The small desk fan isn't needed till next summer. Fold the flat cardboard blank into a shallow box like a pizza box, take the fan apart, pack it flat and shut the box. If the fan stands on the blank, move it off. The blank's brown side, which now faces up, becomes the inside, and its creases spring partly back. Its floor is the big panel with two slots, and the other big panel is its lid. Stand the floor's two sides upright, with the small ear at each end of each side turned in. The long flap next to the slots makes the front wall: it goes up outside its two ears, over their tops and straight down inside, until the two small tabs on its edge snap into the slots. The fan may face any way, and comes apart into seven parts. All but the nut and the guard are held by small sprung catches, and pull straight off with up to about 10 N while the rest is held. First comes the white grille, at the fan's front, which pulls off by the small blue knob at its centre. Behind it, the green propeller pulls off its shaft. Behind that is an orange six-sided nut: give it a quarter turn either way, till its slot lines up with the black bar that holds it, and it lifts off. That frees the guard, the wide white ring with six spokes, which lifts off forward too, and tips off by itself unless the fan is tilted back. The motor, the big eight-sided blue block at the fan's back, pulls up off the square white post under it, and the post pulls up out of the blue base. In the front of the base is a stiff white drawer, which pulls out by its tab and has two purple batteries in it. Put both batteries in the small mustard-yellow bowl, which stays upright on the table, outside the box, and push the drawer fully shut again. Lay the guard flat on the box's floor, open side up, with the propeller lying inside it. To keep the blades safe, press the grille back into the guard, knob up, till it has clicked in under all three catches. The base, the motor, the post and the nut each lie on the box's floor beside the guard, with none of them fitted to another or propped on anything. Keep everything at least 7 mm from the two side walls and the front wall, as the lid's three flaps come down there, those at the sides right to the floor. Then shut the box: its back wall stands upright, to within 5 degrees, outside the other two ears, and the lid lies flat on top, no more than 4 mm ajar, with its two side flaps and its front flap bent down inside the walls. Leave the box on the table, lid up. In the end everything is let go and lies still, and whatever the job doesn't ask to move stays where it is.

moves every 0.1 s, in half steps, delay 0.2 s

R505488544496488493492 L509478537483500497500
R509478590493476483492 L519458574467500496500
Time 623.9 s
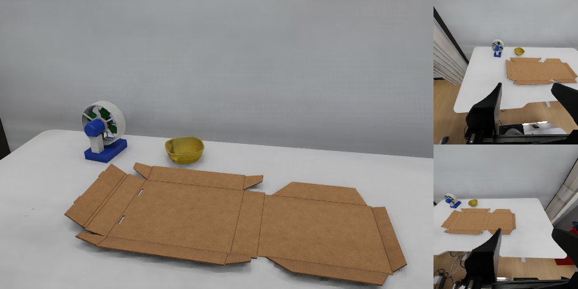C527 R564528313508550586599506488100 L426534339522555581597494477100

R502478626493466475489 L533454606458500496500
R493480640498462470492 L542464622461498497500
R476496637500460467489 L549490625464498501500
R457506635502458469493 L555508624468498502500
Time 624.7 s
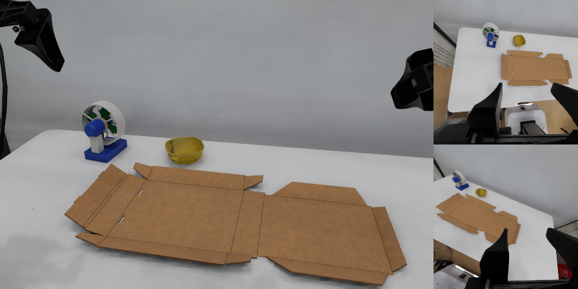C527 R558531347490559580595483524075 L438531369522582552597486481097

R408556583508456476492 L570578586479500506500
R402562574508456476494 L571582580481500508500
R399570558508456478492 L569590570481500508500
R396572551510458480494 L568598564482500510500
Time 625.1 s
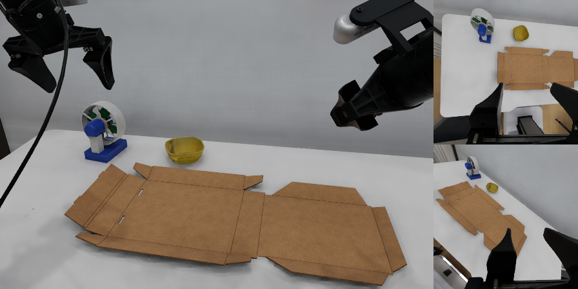C527 R544542361479562576584471547064 L449543384518591538598488483095

R395578537510458480492 L565604552483500509500
R396580529510458480495 L564608545483500509500
R397584514511460484493 L562614535485502509500
R399586505511460486495 L559616529485502509500
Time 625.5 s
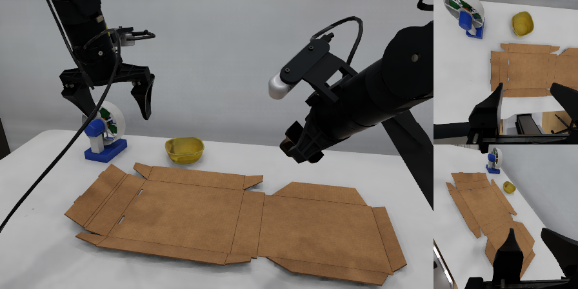C527 R528557368469564570565460565054 L460560393512595527598492484095

R400588491510460488493 L555620522485502509495
R403588482510460488495 L554622514485502509495
R404588470510458490493 L548624505487502509500
R409590463510458490495 L545626499488502511500
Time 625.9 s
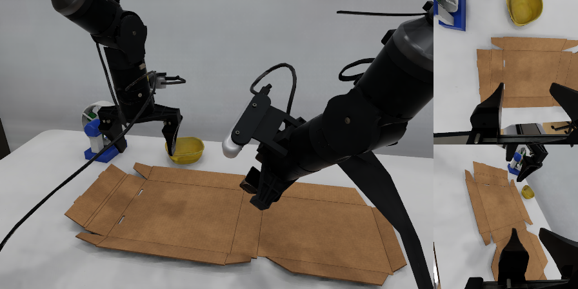C527 R512573367459565564546454576046 L469579397507598518598496483092

R413590452511458492493 L531584500493500507500
R418592445511458492495 L516542501
R444558462509472496500 L509510502
R468524484506484499500 L507502505
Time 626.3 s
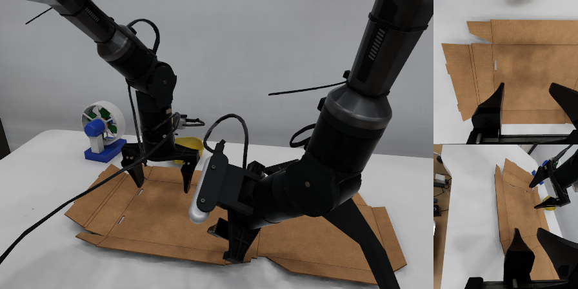C527 R498590359450567555524450583037 L474597396502599510598500482091

R484500499504494501500 L505502503
R491496504 L505502503
R493498504 L504504501
R495498505
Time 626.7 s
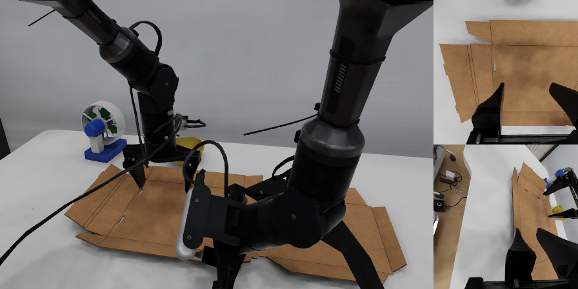C527 R493595355446566552515447584036 L475598397502599511599500483091

R496500503
hold
hold
hold
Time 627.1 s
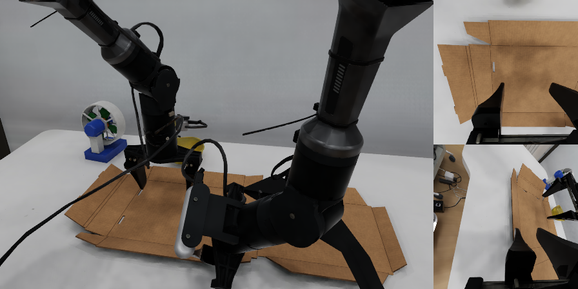C527 R493595356445566552515447583036 L475598397502599511599500483091

R496514501502500502500 L500512500
R494530501 L500526498500502498500
R496544503 L502536498
R496548503 L499538496
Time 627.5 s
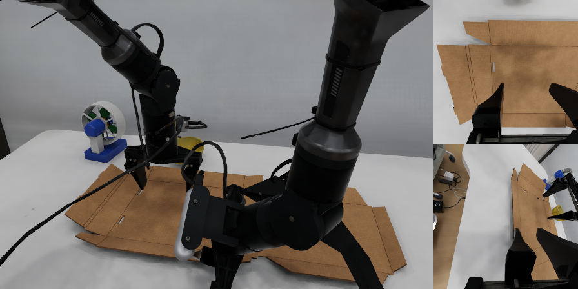C527 R492596356445565552515447583036 L476599397502599512598500483091

R498532502 L496536493
R500514502 L494532491
L492528491
L493524493
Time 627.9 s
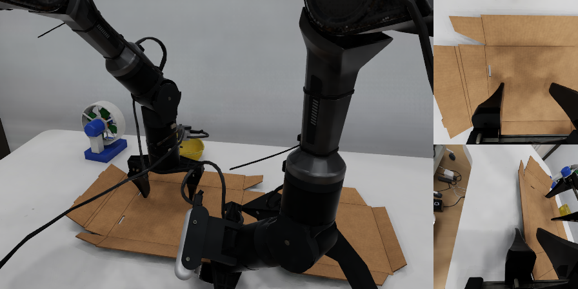C527 R492603356445565552515447583036 L477604397503599512598499482091

L492526489
L489526486
R503500514 L489520488
R505500524 L489520488
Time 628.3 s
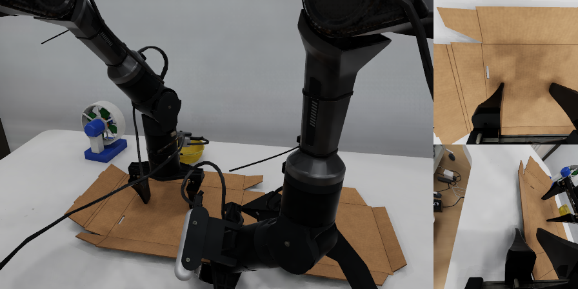C527 R492603356444565552515446583036 L477607397503599512598499482091

R505496527 L489520488
R509496525 L489520488
R509490517498498498486 L489518488
R508480519498500500486 L489520488
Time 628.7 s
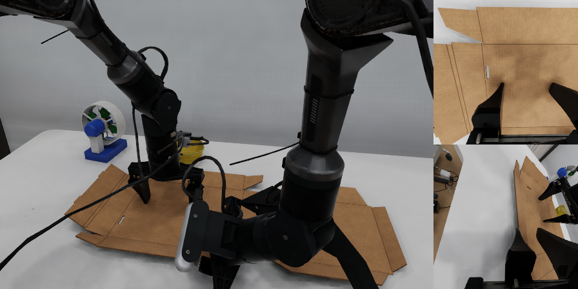C527 R492603359444564553516445582036 L477607397503599513598499482091

R506486519500502502479 L489518488
R504496520500504502485 L489518488
R501496518502504502493 L489518488
R503498514 L489518488
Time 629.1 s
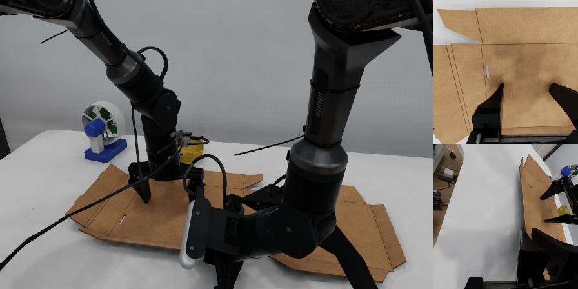C527 R492603360444565551513446583012 L477607398504599514598499481091

R504498509500502502492 L487518488
R504498507500502502492 L489518488
R503498506 L489518488
L489518488494500503500
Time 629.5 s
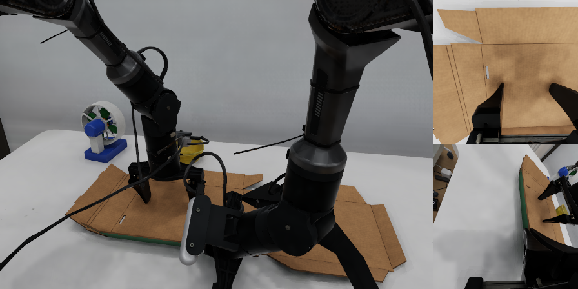C527 R492602362444564552514445582003 L477607398504599514598499481091

L489518488494500503500
L487518488494500503500
L487518488494498503500
L489518488494498503500
R503500504482502503498 L489518488494498503500
R504498507469500506498 L487518488494500503500
R504498509456500506498 L489516488494500503500
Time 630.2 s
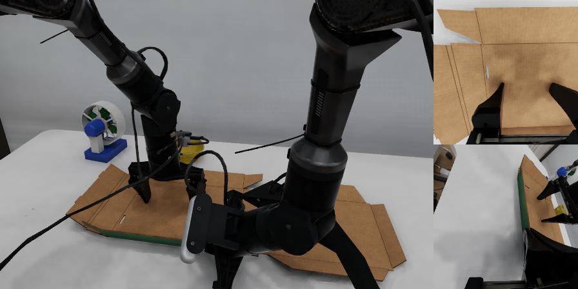C527 R493602362444564552515446583002 L477607398504599514598499481091

R504498509453500507498 L489518488494500503500
R504500511453500507498 L487518488494498503500
R504500511453500507498 L489516488494498503500
R504502511454500507498 L489518488494498503500
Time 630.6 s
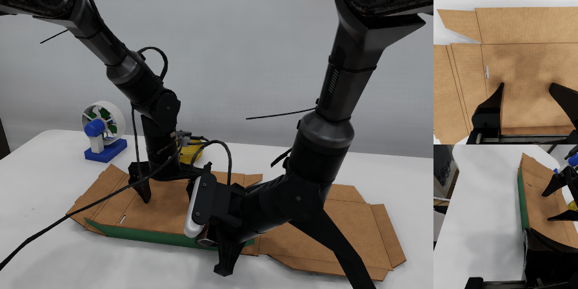C527 R493601364441572536516466593002 L477607398504599514598499481091

R504502511454500507498 L489518488494500503500
R504502507468500504498 L487518488494500503500
R503504504484500501498 L487518488494500503500
R502504502 L489518488494498503500
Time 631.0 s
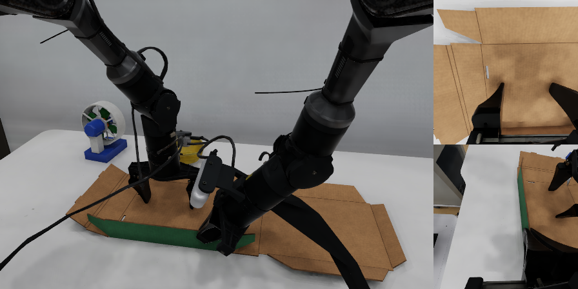C527 R493601365438576518517491598002 L477607398504599514598499481091

R502504502 L489516488494498503500
R502504502 L489518488494498503500
R502504502 L489518488494500503500
L489518488494500503500
